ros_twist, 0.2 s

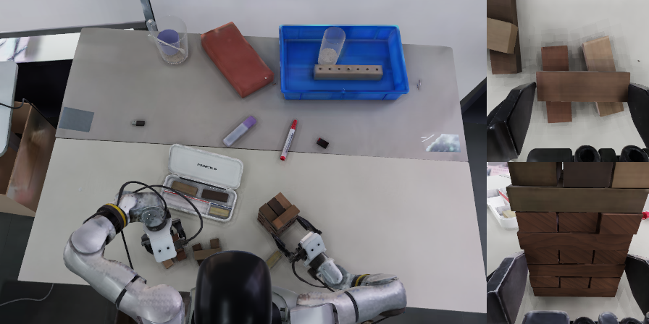R 227 -115 35, 75 64 -15, 65 -76 -1, 70. L 169 181 34, -35 -13 -93, -36 93 0, 68. Camera -16 -16 1086, 37 1 -93, 1 -100 0

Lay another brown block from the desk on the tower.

right_twist: {linear: {x: 0.000, y: 0.000, z: 0.000}, angular: {x: 0.00, y: 0.00, z: 0.00}}
right_gripper: {position: 0.057}
left_twist: {linear: {x: 0.058, y: -0.128, z: 0.159}, angular: {x: -0.10, y: 0.11, z: 0.08}}
left_gripper: {position: 0.057}
